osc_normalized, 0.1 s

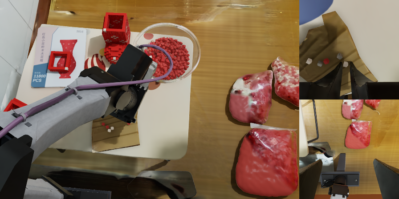R 273 -273 323, 47 0 -88, 1 -100 1, 87. L 237 101 19, 22 -9 -97, -37 -93 1, 13. Camera 50 -4 737, 30 7 -95, 8 -100 -4

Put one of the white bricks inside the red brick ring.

[0.000, 0.000, 0.000, 0.000, 0.000, 0.000, -1.00, 0.010, -0.006, 0.023, -0.012, -0.022, 0.001, 0.99]
